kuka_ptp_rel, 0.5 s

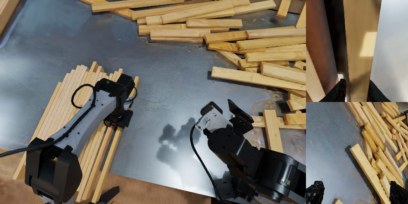R joints 48 54 53 -48 49 -14, 250 -225 249, 84 -20 -50, 27 -64 71, 70. L joints -33 126 100 -75 1 -7, 311 108 42, -19 9 -98, -44 -90 0, 24. Camera 141 6 750, 32 -7 -94, -18 -98 1

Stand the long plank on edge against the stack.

R: GRIP(70.2)
L: PTP_REL {A1 -0.07, A2 -0.93, A3 2.89, A4 -3.87, A5 -0.10, A6 -0.16}
L: GRIP(24.2)
